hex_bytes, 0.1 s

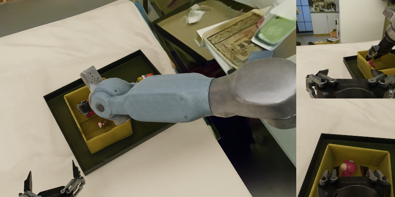R -191 826 517, -37 81 46, 77 0 63, 50. L -243 735 273, -27 29 92, 96 1 28, 104. Camera 892, 0 84 54, 100 0 0

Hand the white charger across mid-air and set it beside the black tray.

8437FD786800800800836800800800800800800000
